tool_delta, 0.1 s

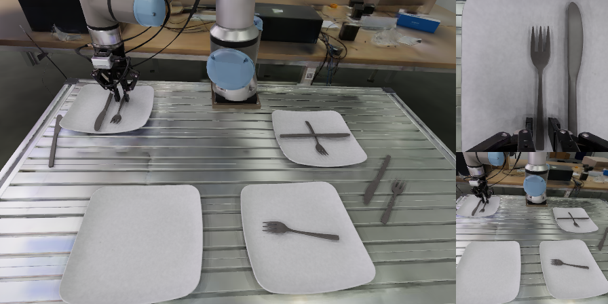R -298 461 676, 0 100 0, -100 0 -8, 22. Camera 483, 5 71 70, 100 -7 0

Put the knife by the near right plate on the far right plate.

R500500495500500500499
